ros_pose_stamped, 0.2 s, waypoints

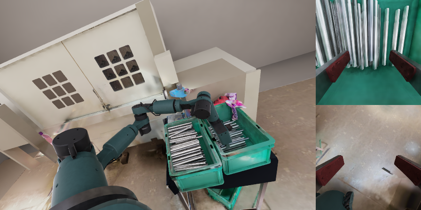R 562 -414 -190, 50 -3 -87, -2 -100 2, 86. L 649 344 65, 17 -9 -98, -48 -88 0, 65. Base. Head 58 43. Camera 285 39 644, 32 79 -52, 78 -53 -33
right_pose: {position: {x: 0.5620, y: -0.4137, z: -0.1901}, orientation: {x: 0.966, y: -0.005, z: 0.257, w: 0.012}}
right_gripper: {position: 0.0860}
left_pose: {position: {x: 0.6488, y: 0.3436, z: 0.0651}, orientation: {x: 0.964, y: -0.247, z: 0.093, w: 0.024}}
left_gripper: {position: 0.0646}
base: {forward: 0.0000, left: 0.0000, turn_left: 0.000}
head: {pan: 1.014, tilt: 0.757}

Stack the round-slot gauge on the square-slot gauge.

right_pose: {position: {x: 0.5621, y: -0.4135, z: -0.1900}, orientation: {x: 0.966, y: -0.005, z: 0.257, w: 0.012}}
left_pose: {position: {x: 0.6488, y: 0.3434, z: 0.0651}, orientation: {x: 0.964, y: -0.247, z: 0.093, w: 0.024}}
left_gripper: {position: 0.0678}
base: {forward: 0.0000, left: 0.0000, turn_left: 0.001}
head: {pan: 1.014, tilt: 0.759}
